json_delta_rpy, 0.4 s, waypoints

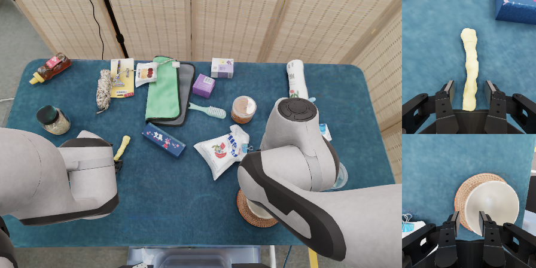R 358 -226 115, -18 -8 -98, -98 -5 19, 30. L 440 270 22, 32 -18 -93, -45 -89 1, 46. Camera 210 -8 831, 37 -3 -93, -2 -100 3

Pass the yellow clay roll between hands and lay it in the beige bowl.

{"right": {"position": {"x": -0.2, "y": 0.0, "z": 1.1}, "rotation": {"roll": -0.1, "pitch": 0.1, "yaw": 0.0}}, "left": {"position": {"x": 0.8, "y": -1.3, "z": -0.3}, "rotation": {"roll": -0.1, "pitch": -0.4, "yaw": 0.1}, "grip": 0.00}}
